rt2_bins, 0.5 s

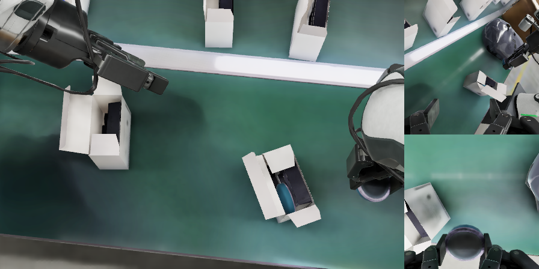R 286 -257 126, -18 18 -97, -1 -98 -18, 54. L 373 72 241, -3 -74 -67, -58 -53 61, 73. Camera 122 -24 852, 28 3 -96, 11 -99 0

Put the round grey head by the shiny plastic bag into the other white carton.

0 145 176 159 153 129 129 218 126 125 128 134 97 99 48
